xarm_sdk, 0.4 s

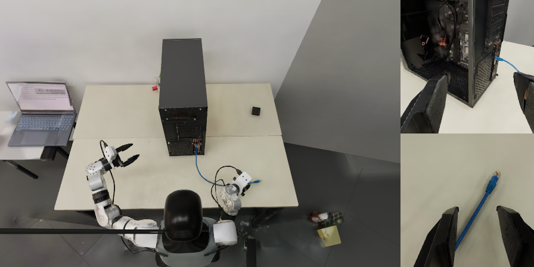R 256 -282 58, 48 -64 -59, -79 -61 1, 36. L 340 227 258, 56 -83 -7, -83 -56 1, 58. Camera -112 -33 1160, 51 -3 -86, -3 -100 2
right.set_servo_cartesian([256.2, -281.7, 58.1, 178.7, -53.6, -51.4])
right.set_gripper_position(377)
left.set_servo_cartesian([339.9, 226.7, 257.7, 169.3, -85.8, -45.2])
left.set_gripper_position(604)

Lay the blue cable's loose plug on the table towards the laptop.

right.set_servo_cartesian([256.5, -282.1, 43.2, 178.7, -50.8, -52.0])
right.set_gripper_position(389)
left.set_servo_cartesian([339.9, 226.6, 257.6, 168.8, -85.7, -44.7])
